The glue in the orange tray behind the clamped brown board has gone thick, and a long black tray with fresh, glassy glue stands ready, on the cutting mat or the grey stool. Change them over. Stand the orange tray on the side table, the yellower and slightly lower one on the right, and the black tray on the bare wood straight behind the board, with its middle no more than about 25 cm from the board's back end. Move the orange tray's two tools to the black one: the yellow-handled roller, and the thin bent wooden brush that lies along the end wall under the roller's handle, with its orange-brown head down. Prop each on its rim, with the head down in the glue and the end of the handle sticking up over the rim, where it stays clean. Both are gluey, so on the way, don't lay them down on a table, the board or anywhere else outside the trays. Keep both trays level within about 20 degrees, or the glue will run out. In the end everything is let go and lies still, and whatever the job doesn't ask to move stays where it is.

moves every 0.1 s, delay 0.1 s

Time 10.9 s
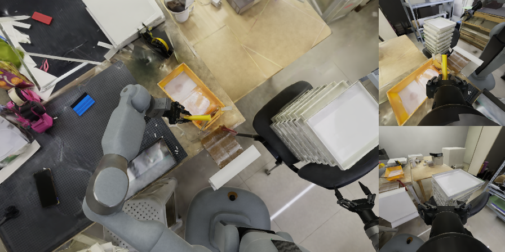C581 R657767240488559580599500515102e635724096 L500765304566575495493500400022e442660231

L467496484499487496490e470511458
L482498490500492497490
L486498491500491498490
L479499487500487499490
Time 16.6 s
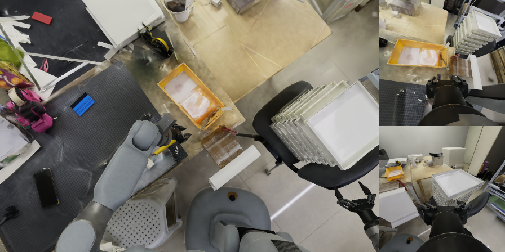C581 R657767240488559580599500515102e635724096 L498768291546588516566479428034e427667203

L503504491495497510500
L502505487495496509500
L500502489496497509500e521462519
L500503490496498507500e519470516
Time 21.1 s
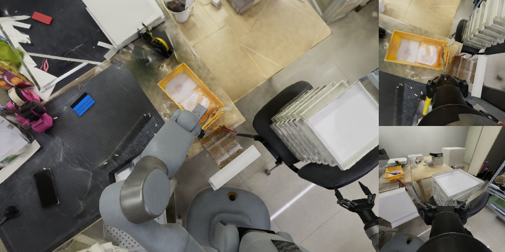C581 R657767240488559580599500515102e635724096 L505770292520598508578489439009e468624236

L465487490501501501491
L466492488501501500491
L479495492
L478495493501501499491e498493490
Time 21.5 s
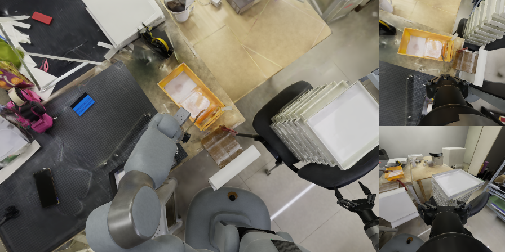C581 R657767240488559580599500515102e635724096 L492764288519598509577490437009e465618227

L472494491e496493487
L464493489501501500491
L478495494
L477496494
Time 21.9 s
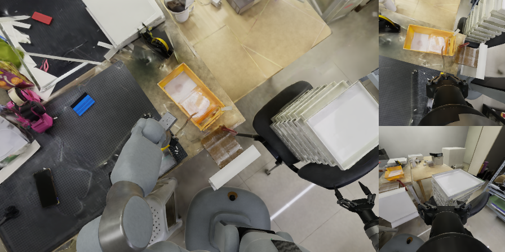C581 R657767240488559580599500515102e635724096 L481762285521597509576490435009e462616222

L471495492501501499491
L464495491
L477496495502500500491
L477496494
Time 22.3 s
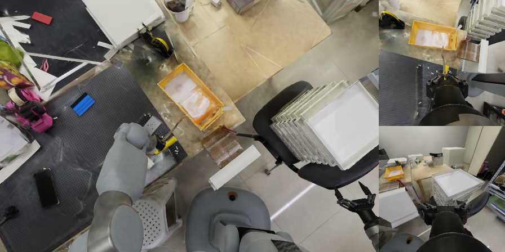C581 R657767240488559580599500515102e635724096 L469760281521597511575491435009e459616216

L471496490501501499491
L465496488e486504483
L476496494e489503488
L478497494501501499491
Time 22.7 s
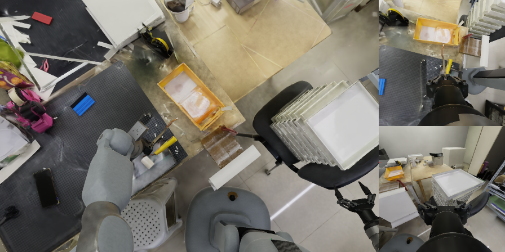C581 R657767240488559580599500515102e635724096 L459758277522597511574491434009e455616212

L472497489
L464497487501501500491
L477498493
L478500491500502500491
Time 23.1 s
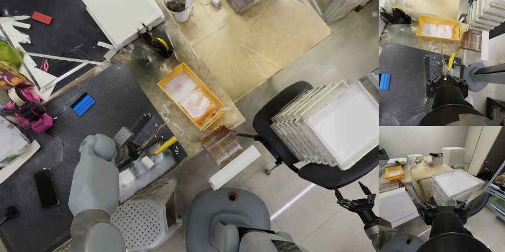C581 R657767240488559580599500515102e635724096 L448757273523597511573491432009e453616208

L473501485500505500491
L466501483500504501491
L478500489
L479502489500504500491e490507493
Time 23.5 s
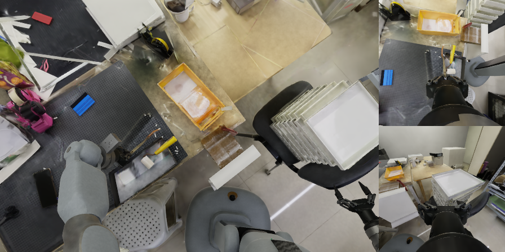C581 R657767240488559580599500515102e635724096 L438757267523597510569491428009e451618206

L474504483499508500491e488509493
L469506480499507501491
L479503489500504501491
L480504487500506500491
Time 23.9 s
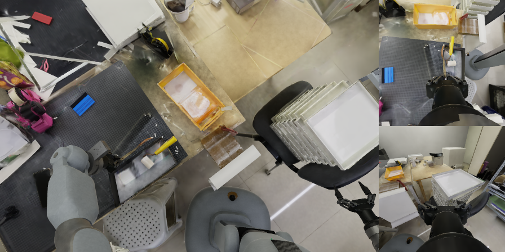C581 R657767240488559580599500515102e635724096 L428759261523597506562490422009e447620204

L474505483500509501491
L468507479499509502491
L480504488499506501491
L480505487499506500491
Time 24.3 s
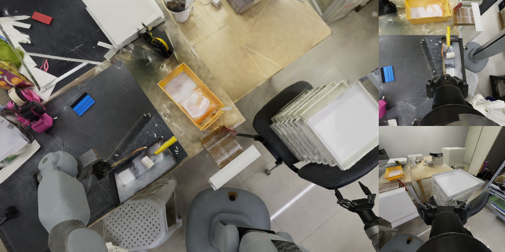C581 R657767240488559580599500515102e635724096 L418761254522597503552491415009e445623204

L475508482500509500491
L469510478499509502491
L480506487499506501491
L482510490500506501491e490512496
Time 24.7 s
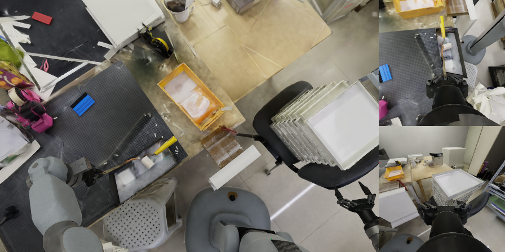C581 R657767240488559580599500515102e635724096 L409763247522598499542490410009e442627204

L480515486500508501491
L482516487500508500491
L484511491500506501491
L490506496
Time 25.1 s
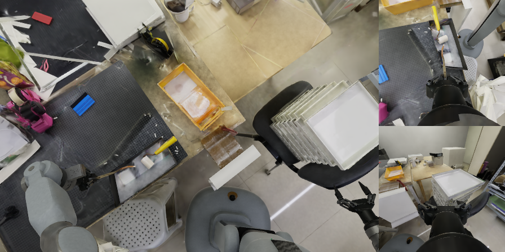C581 R657767240488559580599500515102e635724096 L401769241520598496531490405009e438633202

L496508498e493509493
L499512500e491511492
L502512500
L501509501
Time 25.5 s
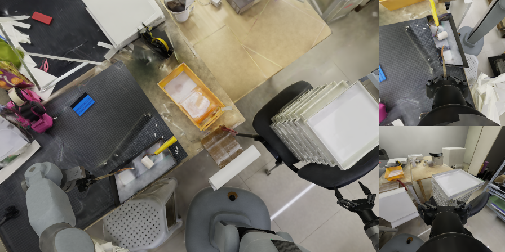C581 R657767240488559580599500515102e635724096 L401773240520598495530489405009e436636201

L500508501
L500508501
L499508501
L500508501
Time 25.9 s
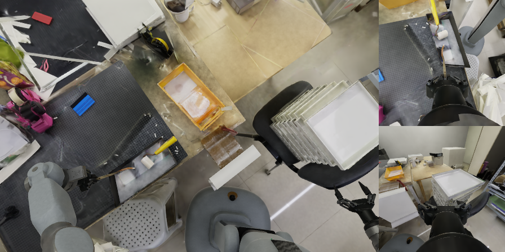C581 R657767240488559580599500515102e635724096 L401775241520598496530490405009e435638201

L500506500e495507494
L500503500e496505494
hold
hold
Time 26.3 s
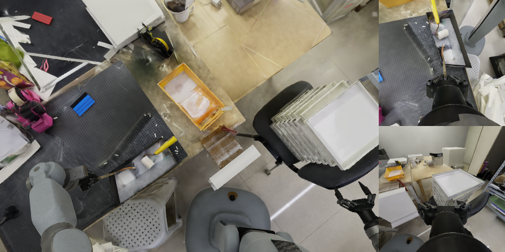C581 R657767240488559580599500515102e635724096 L401777241520598496530490405009e433640200

hold
L500500499500500500521
L500500500500500500521
L500500500500501500517
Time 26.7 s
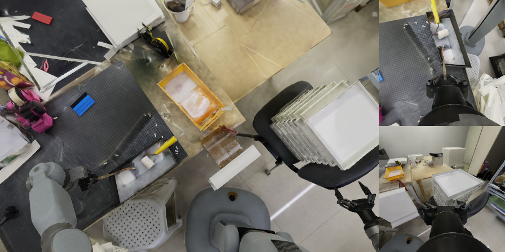C581 R657767240488559580599500515102e635724096 L400777241520598496530490405018e433640200

L500500500500501500505
hold
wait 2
L502489504501502501500
L503478508502504502500
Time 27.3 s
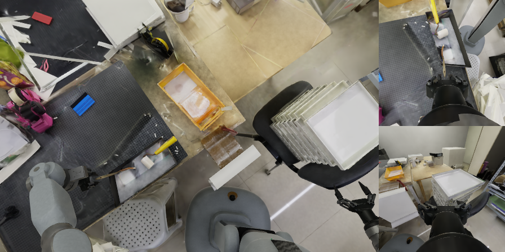C581 R657767240488559580599500515102e635724096 L401776241519598496529490405028e434639200

L512481516503507503500
L522492520503509504500
L530497522503509503500
L530497522503509503500
